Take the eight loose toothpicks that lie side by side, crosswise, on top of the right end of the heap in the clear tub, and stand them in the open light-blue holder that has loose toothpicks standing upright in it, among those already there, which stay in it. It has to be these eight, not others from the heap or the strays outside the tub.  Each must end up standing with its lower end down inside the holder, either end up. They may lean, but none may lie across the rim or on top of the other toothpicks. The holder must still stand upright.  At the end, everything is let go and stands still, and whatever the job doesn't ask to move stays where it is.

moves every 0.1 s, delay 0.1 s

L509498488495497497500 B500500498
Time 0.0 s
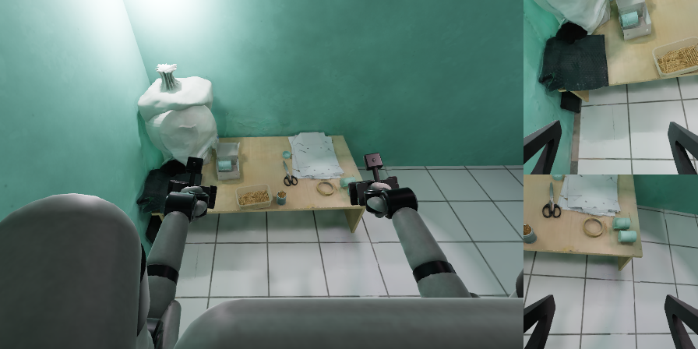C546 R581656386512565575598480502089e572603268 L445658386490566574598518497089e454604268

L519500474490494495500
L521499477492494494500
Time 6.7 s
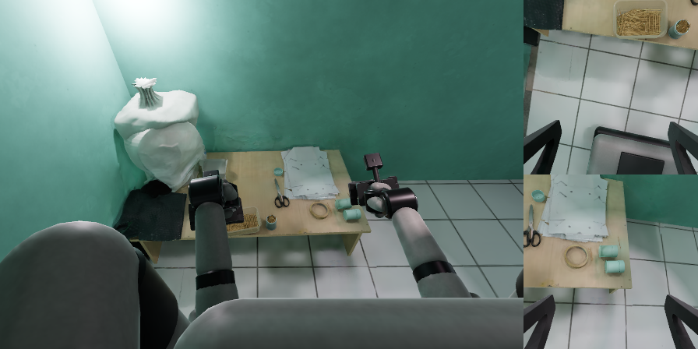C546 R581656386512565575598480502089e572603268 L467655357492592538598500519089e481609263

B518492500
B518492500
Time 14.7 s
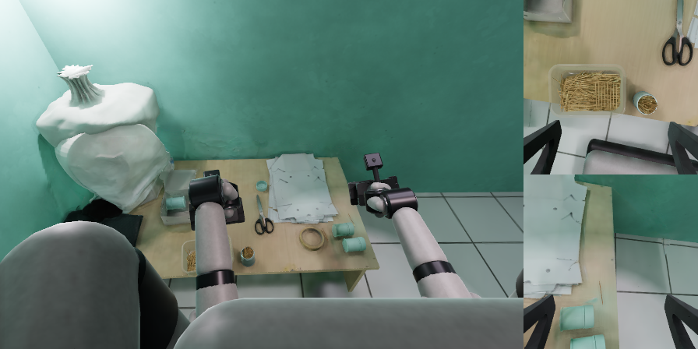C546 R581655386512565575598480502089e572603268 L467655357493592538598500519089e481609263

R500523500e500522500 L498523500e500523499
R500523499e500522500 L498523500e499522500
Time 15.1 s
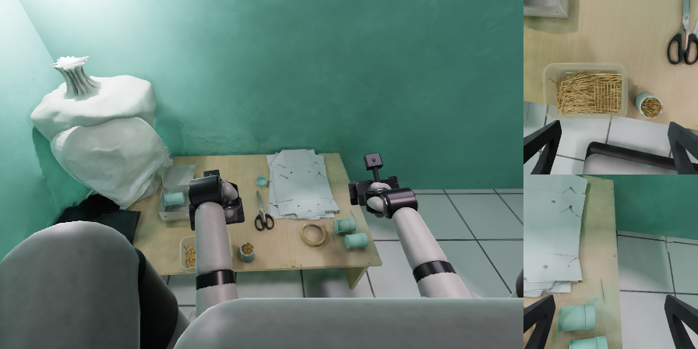C546 R581655386512565575598480502089e572603268 L467655357492592538598500519089e481609263

R501523500e500522500 L500524500e500523499
R500523500e500522500 L499523500e500523499
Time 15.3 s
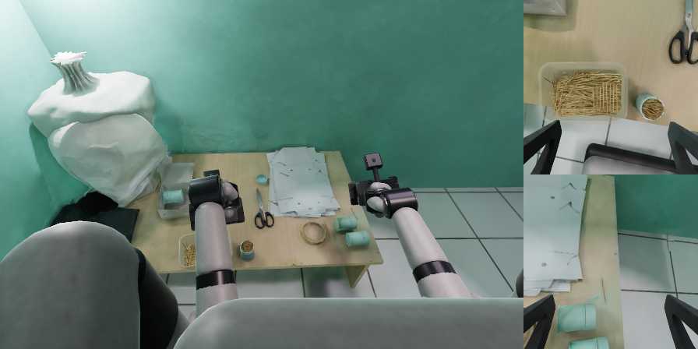C546 R581655386512565575598480502089e572603268 L467655357492592538598500519089e481609263

R500523500e500522500 L499523499e500523499
R500523500e500522500 L499524499e500523499
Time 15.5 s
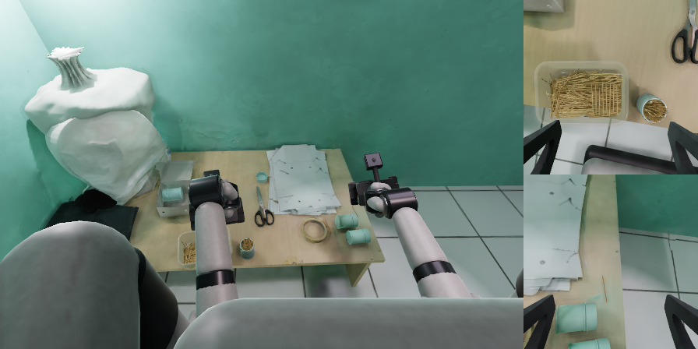C546 R581655386512565575598480502089e572603268 L467655357492592538598500519089e481609263

R500523499e500522500 L499524499e500523499
R500523499e500522500 L499523500e500522499
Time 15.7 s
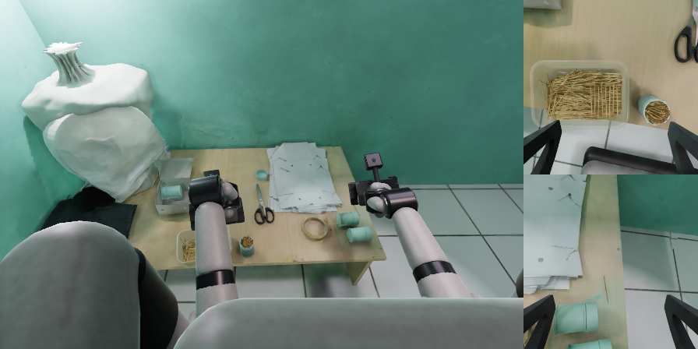C546 R581655386512565575598480502089e572603268 L467655357492592538598500519089e481609263

R500523500e500522500 L499523500e499522500
R500523500e500522500 L498523499e499523499
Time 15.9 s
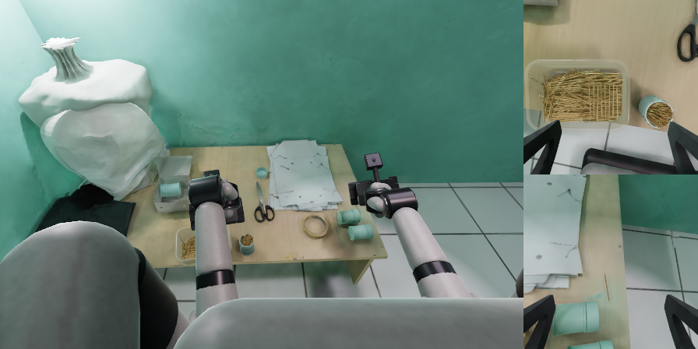C546 R581655386512565575598480502089e572603268 L467655357492592538598500519089e481609263

R500523500e500523500 L499524499e500523499
R500523500e500523500 L500524500e500523499
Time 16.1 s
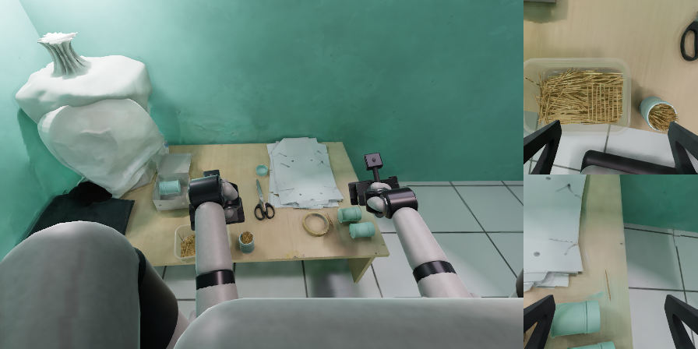C546 R581655386512565575598480502089e572603268 L467655357492592538598500519089e481609263

R500517500e500517500 L499517500e500517500
R500511500e500510500 L499511499e500510499
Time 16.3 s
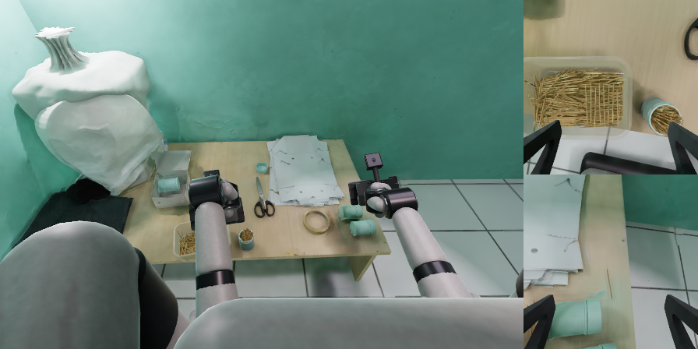C546 R581656386512565575598480502089e572603268 L467655357492592538598500519089e481609263

R500506500e500506500 L499507499e500506499
R500505500e500505500 L499506499e499505500
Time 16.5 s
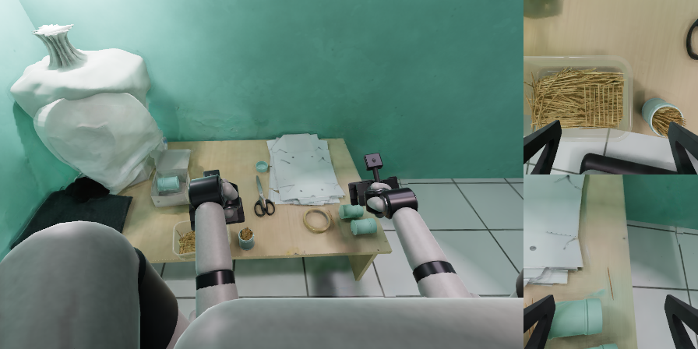C546 R581656386512565575598480502089e572603268 L467655357492592538598500519089e481609263

R500504500e500506500 L499505500e500506500
R499504500e501507499 L499506500e500507500
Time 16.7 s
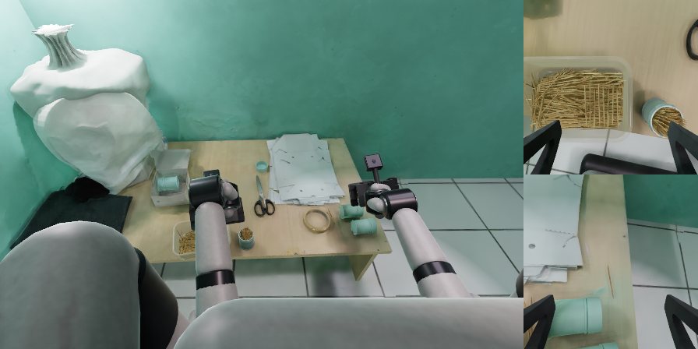C546 R581656386512566575598480502089e572603268 L467655357492592539598500519089e481609263

R500505500e500507500 L499506500e500507500
R500505500e500505500 L499506499e500505499
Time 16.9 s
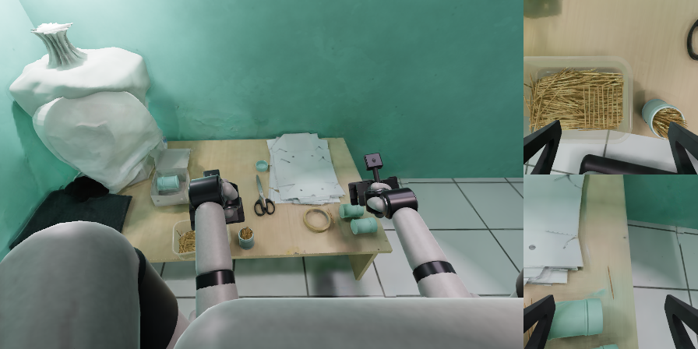C546 R581656386512565575598480502089e572603268 L467655357492592539598500519089e481609263

R500504500e500505500 L499505499e500506499
R500505500e501506500 L499506499e500506500
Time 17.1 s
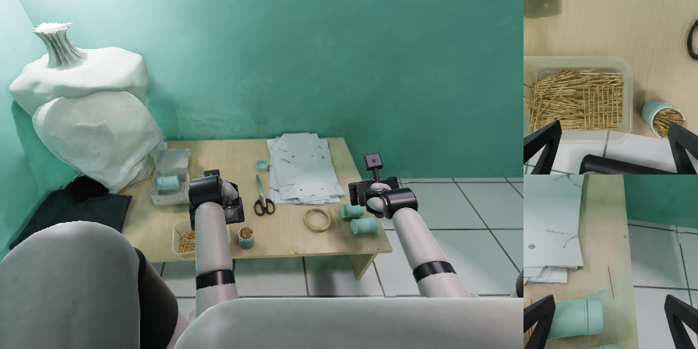C546 R581656386512565575598480502089e572603268 L467655357492592539598500519089e481609263

R500505500e500506500 L499506500e500506500
R500505500e500505500 L499506499e500505500
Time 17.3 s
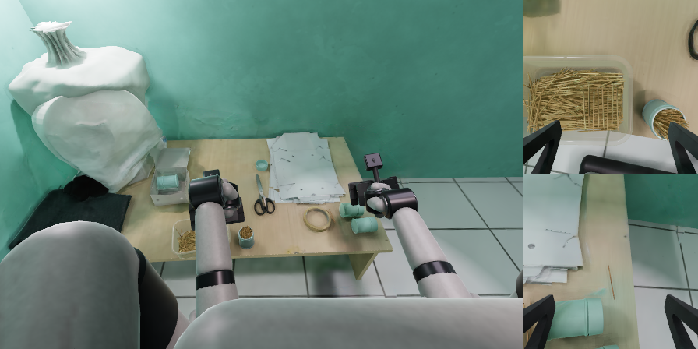C546 R581656386512565575598480502089e572603268 L467655357492592539598500519089e481609263

R500505500e500505500 L498505499e499506499
R500505500e501506500 L499506499e499506500
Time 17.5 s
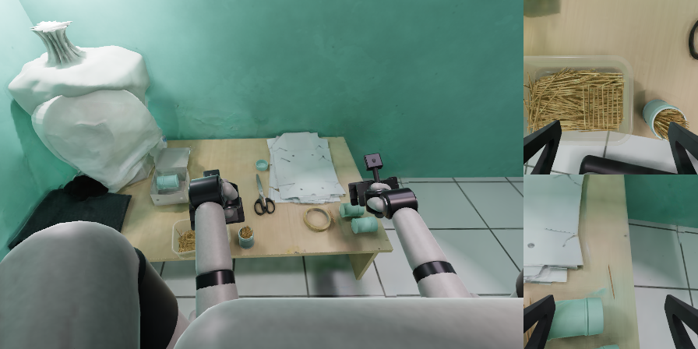C546 R581656386512565575598480502089e572603268 L467655357492592539598500519089e481609263

R500505500e500506500 L499506499e500506500
R500504500e500505500 L499506499e500505499
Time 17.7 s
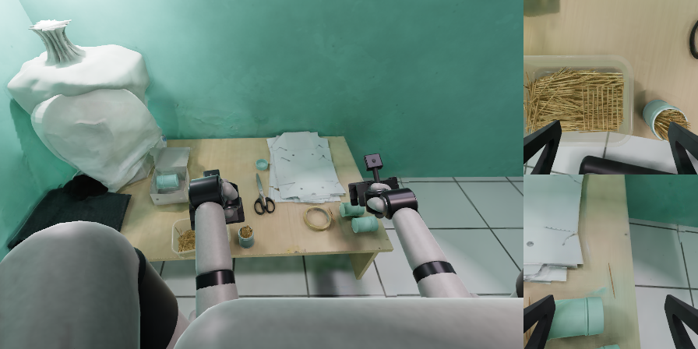C546 R581656386512565575598480502089e572603268 L467655357492592539598500519089e481609263

R499504501e500505500 L499505500e500505500
R500504501e501506500 L499505499e500506500
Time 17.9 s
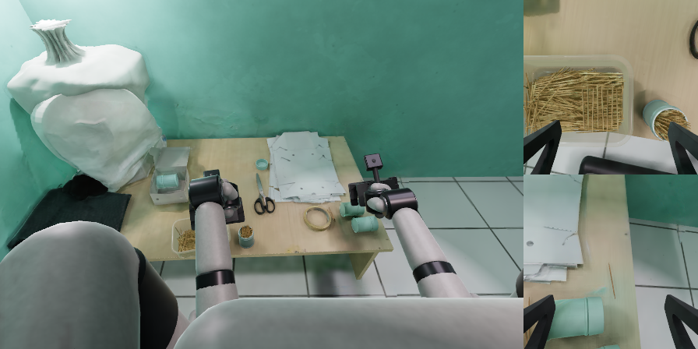C546 R581656386512565575598480502089e572603268 L467655357492592539598500519089e481609263

R500504500e501507500 L499506499e500507500
R500503500e500506500 L499506499e500506500
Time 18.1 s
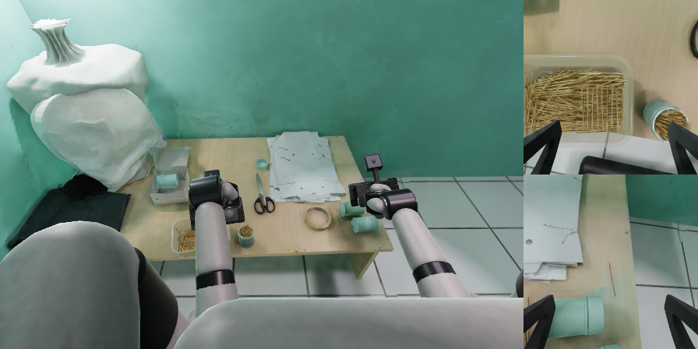C546 R581656386512565575598480502089e572603268 L467655357493592539598500519089e481609263

R500502500e500503500 L499504500e500503500
Re500502500 L499503500e500502500
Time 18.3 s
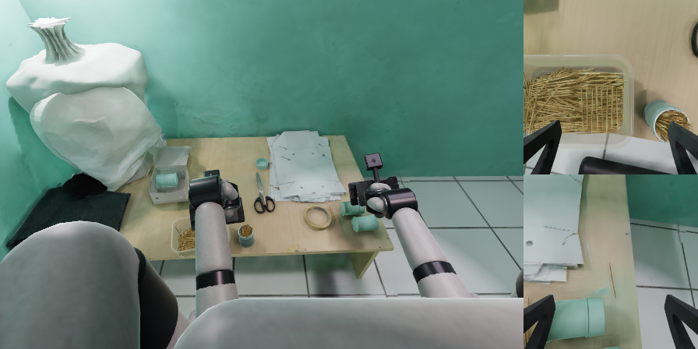C546 R581656386512565575598480502089e572603268 L467655357493592539598500519089e481609263

Re500502500 L498502499e499502499
Re500502500 L498502499e499502499
L499502499
L499502500
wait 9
L496511501493500498471
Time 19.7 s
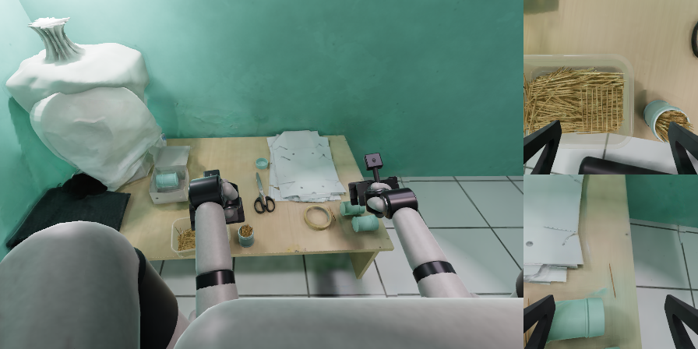C546 R581656386512565575598480502089e572603268 L467655357493592539598500519089e481609264

L492521502485500497471
L493513504490500497484
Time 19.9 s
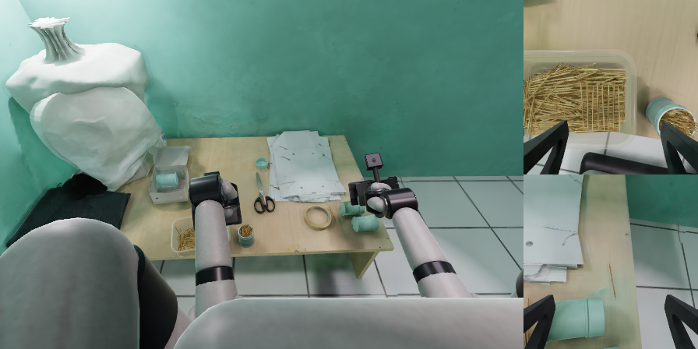C546 R581656386512565575598480502089e572603268 L466659356493595531598501519068e480608266

L497506508493501497500
L497511505490500496500
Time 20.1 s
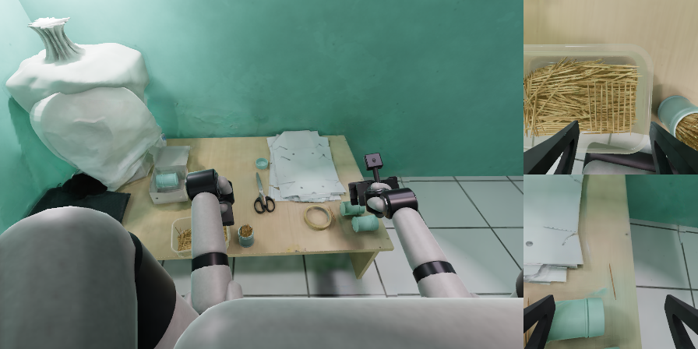C546 R581656386512565575598480502089e572603268 L464661357494597524598501519059e479606272

L495513505489500497500e497486529
L498505505495500498500
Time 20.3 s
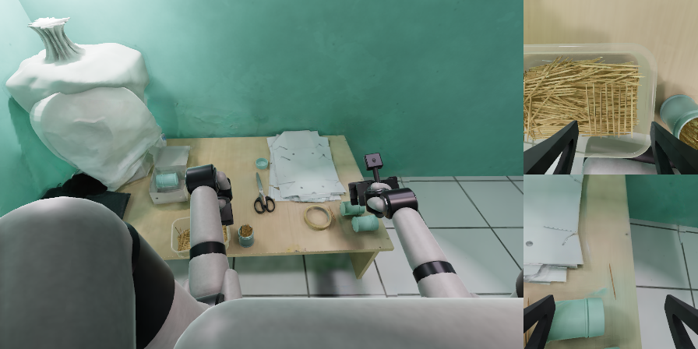C546 R581656386512565575598480502089e572603268 L463664357496599516598501519060e477604276

L501503505496500498500
L499507502494499498500
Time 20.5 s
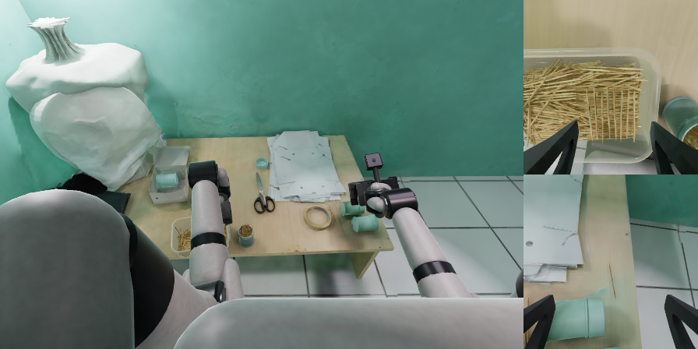C546 R581656386512565575598480502089e572603268 L463665358497599513598501518060e477602280

L498507502494499498500
L500504504496500498500
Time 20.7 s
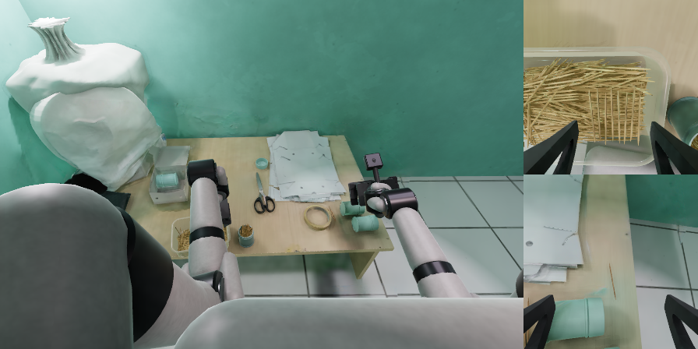C546 R581656386512565575598480502089e572603268 L462667358498600508598501519060e476600283

L500504505496500498500
L498506504496500498500
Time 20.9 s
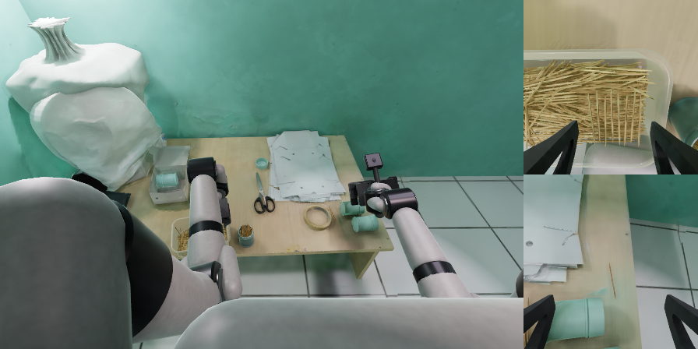C546 R581656386512565575598480502089e572603268 L462669358499600504598500519060e476598286

L498504504497500499500
L499500505
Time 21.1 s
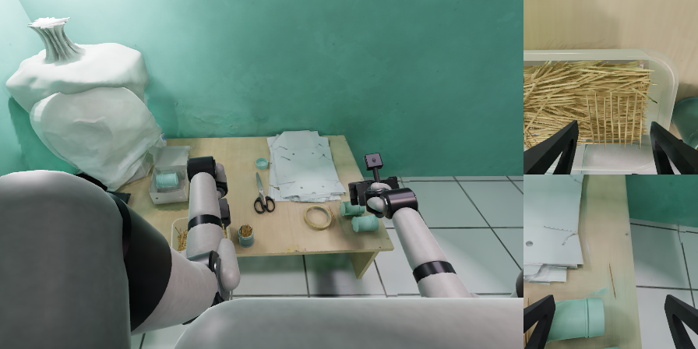C546 R581656386512565575598480502089e572603268 L462670358500600501598500519060e475596288

L499500504
L499500502
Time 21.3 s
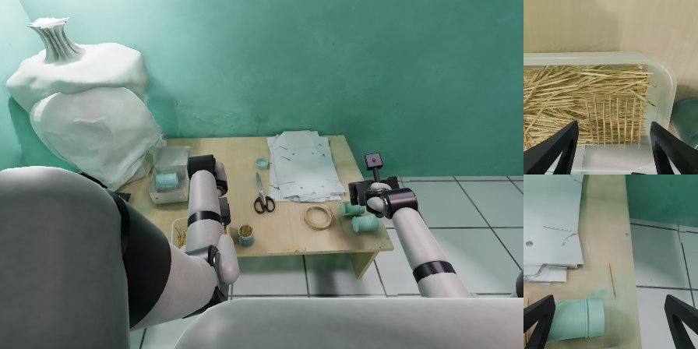C546 R581656386512565575598480502089e572603268 L462670359500600500598500518060e475595289

hold
hold
